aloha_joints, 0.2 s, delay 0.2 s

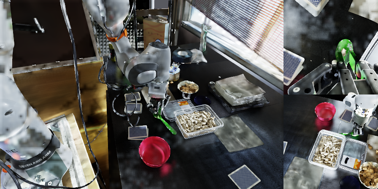R joints 14 23 -11 -141 10 163 80, 479 1 30, 1 0 -100, 100 7 1, 17. Camera 164 -395 579, 38 66 -65, 85 -53 -3
[0.238, 0.409, -0.198, -2.456, 0.173, 2.848, 1.400, 0.19]

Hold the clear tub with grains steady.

[0.253, 0.337, -0.229, -2.460, 0.135, 2.773, 1.399, 0.34]
